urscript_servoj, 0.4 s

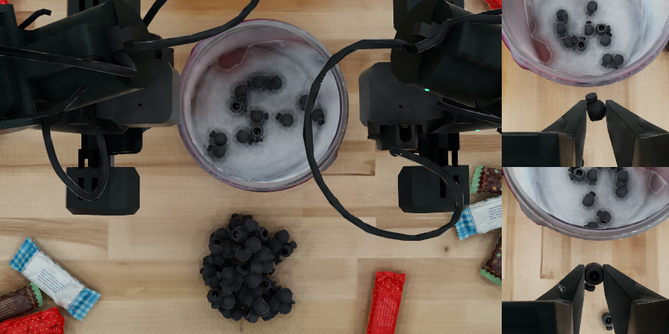R joints -15 86 54 -33 -7 -14, 65 -130 91, -1 43 -90, 100 2 0, 13. L joints 13 95 64 -34 6 11, 65 87 102, -1 -43 -90, -100 0 1, 14. Camera 2 -1 713, 2 -1 -100, 0 -100 1
servoj([-0.2584, 1.5062, 0.9443, -0.5793, -0.1200, -0.2441]) # right
rq_move(214) # right
servoj([0.2187, 1.6628, 1.1203, -0.6012, 0.0986, 0.1934]) # left
rq_move(212) # left

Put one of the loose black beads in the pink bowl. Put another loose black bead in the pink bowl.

servoj([-0.2543, 1.5130, 0.9723, -0.5521, -0.1246, -0.2271]) # right
rq_move(255) # right
servoj([0.2150, 1.6788, 1.1635, -0.5791, 0.1052, 0.1860]) # left
rq_move(255) # left
